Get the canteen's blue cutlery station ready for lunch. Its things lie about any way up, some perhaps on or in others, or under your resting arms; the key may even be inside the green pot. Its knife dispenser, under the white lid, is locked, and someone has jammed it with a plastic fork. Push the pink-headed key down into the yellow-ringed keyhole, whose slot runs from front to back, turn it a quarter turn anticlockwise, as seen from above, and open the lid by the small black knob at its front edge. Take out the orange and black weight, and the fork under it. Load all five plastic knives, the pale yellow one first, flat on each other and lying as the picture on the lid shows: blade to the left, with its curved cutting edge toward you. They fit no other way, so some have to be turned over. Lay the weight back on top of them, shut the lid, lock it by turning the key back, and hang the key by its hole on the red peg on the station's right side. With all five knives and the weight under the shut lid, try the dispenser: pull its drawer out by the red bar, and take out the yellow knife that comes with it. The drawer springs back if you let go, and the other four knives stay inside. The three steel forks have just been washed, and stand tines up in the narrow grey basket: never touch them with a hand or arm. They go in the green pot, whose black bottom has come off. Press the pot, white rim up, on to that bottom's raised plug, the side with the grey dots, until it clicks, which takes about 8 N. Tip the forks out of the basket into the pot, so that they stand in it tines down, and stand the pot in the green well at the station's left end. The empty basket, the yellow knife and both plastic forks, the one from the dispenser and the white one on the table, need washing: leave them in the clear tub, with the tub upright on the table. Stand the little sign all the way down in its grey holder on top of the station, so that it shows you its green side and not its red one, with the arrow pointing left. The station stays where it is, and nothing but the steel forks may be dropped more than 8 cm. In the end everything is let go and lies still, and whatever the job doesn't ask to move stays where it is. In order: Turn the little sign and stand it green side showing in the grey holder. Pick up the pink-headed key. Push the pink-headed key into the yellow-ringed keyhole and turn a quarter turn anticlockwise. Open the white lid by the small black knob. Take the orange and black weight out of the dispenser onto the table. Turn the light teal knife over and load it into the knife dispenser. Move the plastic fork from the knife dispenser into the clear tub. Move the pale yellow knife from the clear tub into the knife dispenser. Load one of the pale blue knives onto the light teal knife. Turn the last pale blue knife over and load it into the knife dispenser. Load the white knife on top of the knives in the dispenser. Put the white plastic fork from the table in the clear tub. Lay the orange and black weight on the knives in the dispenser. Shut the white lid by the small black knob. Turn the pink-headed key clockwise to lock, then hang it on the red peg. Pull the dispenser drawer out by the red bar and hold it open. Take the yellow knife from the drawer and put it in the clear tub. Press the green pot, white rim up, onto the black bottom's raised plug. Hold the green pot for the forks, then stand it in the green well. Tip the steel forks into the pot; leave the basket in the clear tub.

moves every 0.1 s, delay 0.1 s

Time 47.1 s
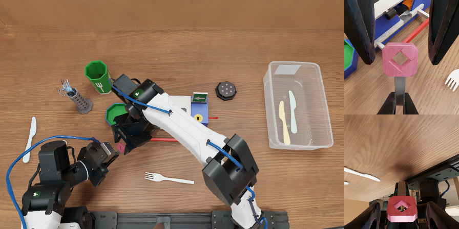C570 R461680288451577460564500423045 L457689284561563548563498422008

R498502499
hold
R500498502
R501498502
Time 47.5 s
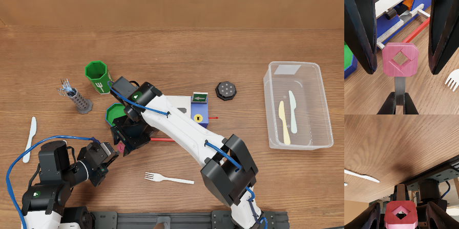C570 R460681287451577459564500423045 L457689284561563548563498422008

R500497502
R500497501
R500497501
R500496501
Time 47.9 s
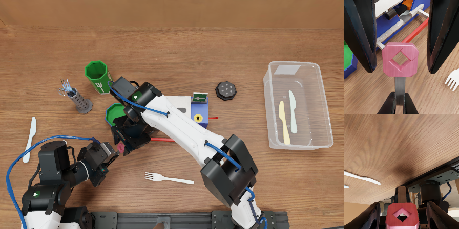C570 R460681288452578460563499422045 L457689284561563548563498422008

R500496500
R500496500
R500496500
R500496500
R500496500
R500496500501500501494
R500496500501500501494
R500497500501500500488
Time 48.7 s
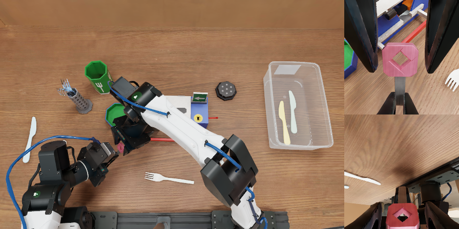C570 R460681288452578461563500422041 L457689284561563548563498422008

R500498500500500500488
R500499500500500500488
R500499500500500500488
R500499500500500500488
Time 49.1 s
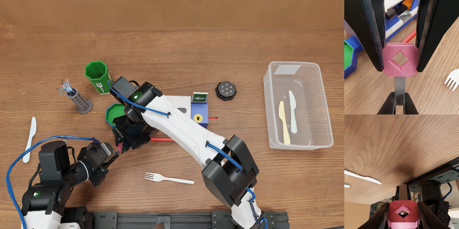C570 R460681288451578461563500422026 L457689284561563548563498422008

R500500500500500500494
R500499500500500500494
R500499500500500500494
R500499500500500500504
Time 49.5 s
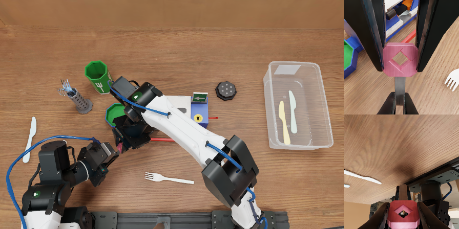C570 R460681288451578461563500422026 L457689284561563548563498422008

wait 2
L500500500500500500519
L500501500500500500518
L500500500500500500511
hold
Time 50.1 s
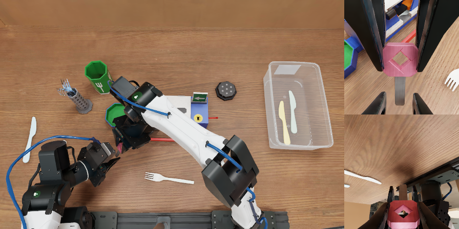C570 R460681288451578461563500422026 L457689284561563548563498422026

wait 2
L490491493
L481482485
L485481491504502500500
R510491506 L488478498509503501500
